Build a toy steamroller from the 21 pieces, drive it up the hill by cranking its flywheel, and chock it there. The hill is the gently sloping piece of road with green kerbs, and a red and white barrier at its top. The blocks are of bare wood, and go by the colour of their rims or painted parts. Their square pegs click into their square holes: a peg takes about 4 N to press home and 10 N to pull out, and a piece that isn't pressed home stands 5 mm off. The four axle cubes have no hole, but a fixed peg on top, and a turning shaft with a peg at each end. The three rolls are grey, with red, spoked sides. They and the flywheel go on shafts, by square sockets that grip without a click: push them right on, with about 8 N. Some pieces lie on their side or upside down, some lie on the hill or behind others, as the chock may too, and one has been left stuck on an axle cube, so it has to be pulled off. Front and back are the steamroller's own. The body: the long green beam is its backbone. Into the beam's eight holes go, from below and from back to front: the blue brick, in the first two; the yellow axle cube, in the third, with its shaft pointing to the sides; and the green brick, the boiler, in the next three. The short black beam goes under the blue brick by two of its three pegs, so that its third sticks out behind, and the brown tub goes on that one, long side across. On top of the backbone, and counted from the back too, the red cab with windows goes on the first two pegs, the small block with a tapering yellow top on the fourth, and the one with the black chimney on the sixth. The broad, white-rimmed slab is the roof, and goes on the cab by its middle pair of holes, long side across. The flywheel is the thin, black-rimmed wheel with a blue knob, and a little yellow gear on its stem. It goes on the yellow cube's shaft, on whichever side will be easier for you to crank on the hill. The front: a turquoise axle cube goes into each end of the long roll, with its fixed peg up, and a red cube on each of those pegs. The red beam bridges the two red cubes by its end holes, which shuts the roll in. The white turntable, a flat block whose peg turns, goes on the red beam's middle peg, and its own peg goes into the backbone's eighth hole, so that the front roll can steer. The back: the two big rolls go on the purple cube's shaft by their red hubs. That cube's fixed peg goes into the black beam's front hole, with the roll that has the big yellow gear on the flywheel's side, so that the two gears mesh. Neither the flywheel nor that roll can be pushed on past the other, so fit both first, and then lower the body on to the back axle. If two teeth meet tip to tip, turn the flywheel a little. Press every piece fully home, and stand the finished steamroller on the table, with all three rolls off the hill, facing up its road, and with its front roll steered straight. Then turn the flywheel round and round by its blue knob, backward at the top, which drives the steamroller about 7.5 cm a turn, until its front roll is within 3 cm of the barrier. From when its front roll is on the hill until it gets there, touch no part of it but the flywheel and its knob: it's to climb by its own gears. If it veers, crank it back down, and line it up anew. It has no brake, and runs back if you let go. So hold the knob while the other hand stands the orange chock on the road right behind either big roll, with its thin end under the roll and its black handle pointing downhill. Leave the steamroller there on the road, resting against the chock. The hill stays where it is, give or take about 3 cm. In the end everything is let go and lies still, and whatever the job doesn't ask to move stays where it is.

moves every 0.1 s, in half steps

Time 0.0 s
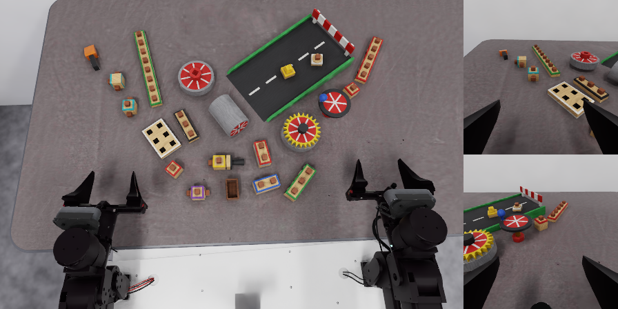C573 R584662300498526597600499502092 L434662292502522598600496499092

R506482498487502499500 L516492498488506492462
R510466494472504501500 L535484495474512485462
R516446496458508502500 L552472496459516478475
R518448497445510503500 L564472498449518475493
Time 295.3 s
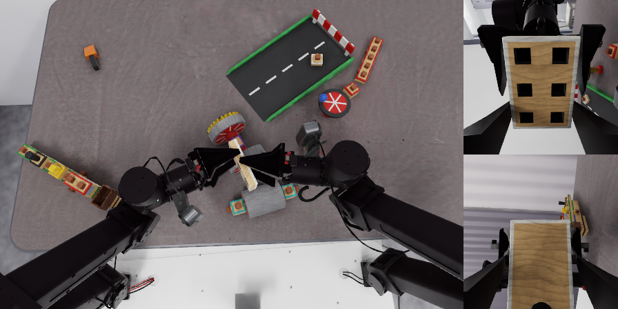C573 R504638290401502510503600506079 L503638296591495541503600506063

R501500502498500501460
R501500502498500501460
R500500500500500500460
R500500500500500500460
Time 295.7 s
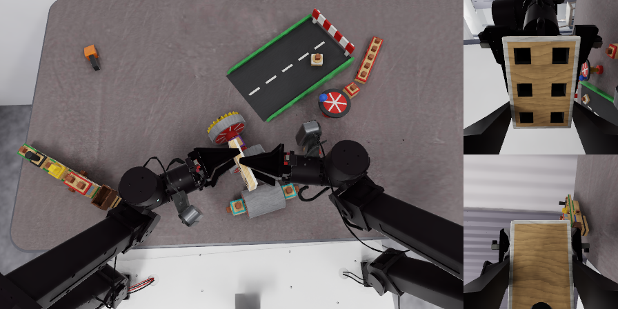C573 R504638291401502510503600505063 L503638296591495541503600506063

R500500500500500500460
R500500500500500500460
hold
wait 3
L500500500500500500514
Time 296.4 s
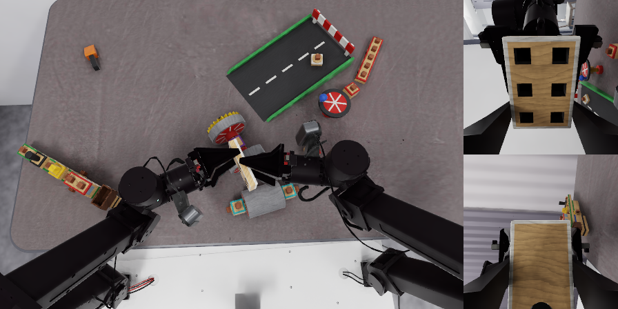C573 R504638291401502510503600505063 L503638296591495541503600506063

L500500500500500500514
L500502500498500501512
hold
L500504500
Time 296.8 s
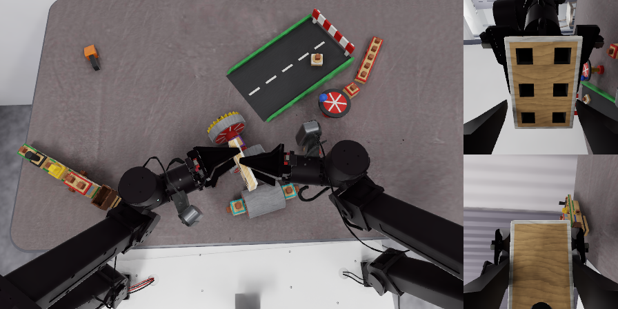C573 R504638291401502510503600505063 L503638296591495541503600506076

hold
hold
hold
hold
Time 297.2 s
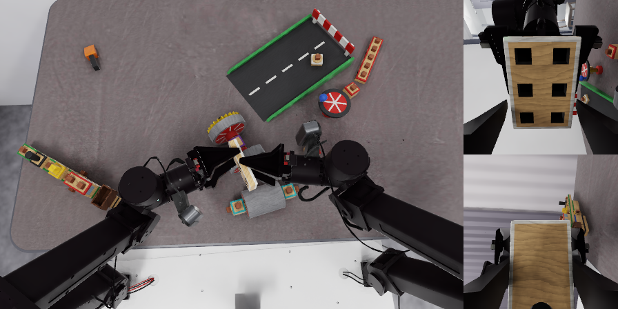C573 R504638291401502510503600505063 L503638296591495541503600505076

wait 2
L469502489
L439502477
L427508501481490497500
L430512529465480493500
